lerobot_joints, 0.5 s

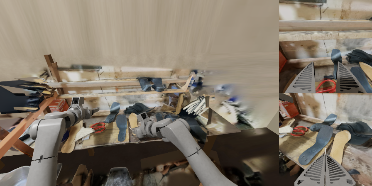R joints -36 -9 -27 -110 13 -66 7, 601 68 64, 61 48 -63, 60 -80 -4, 0. L joints 44 8 -15 -123 4 65 -21, 675 349 188, 90 -1 -44, -1 -100 0, 72. Base. Camera 36 25 642, 89 0 -46, 0 -100 -1
{"right_j1.pos": -36.1, "right_j2.pos": -9.4, "right_j3.pos": -27.1, "right_j4.pos": -109.8, "right_j5.pos": 13.4, "right_j6.pos": -66.3, "right_j7.pos": 7.3, "right_grip.pos": 0, "left_j1.pos": 44.0, "left_j2.pos": 7.6, "left_j3.pos": -14.9, "left_j4.pos": -122.8, "left_j5.pos": 4.4, "left_j6.pos": 65.4, "left_j7.pos": -21.3, "left_grip.pos": 60, "forward.pos": 0.0, "left.pos": 0.0, "turn_left.pos": 0.0}

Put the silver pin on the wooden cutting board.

{"right_j1.pos": -22.2, "right_j2.pos": 0.2, "right_j3.pos": -43.7, "right_j4.pos": -86.2, "right_j5.pos": 28.8, "right_j6.pos": -55.4, "right_j7.pos": -12.7, "right_grip.pos": 0, "left_j1.pos": 44.0, "left_j2.pos": 7.6, "left_j3.pos": -14.9, "left_j4.pos": -122.8, "left_j5.pos": 4.4, "left_j6.pos": 65.4, "left_j7.pos": -21.3, "left_grip.pos": 61, "forward.pos": 0.0, "left.pos": 0.0, "turn_left.pos": 0.0}
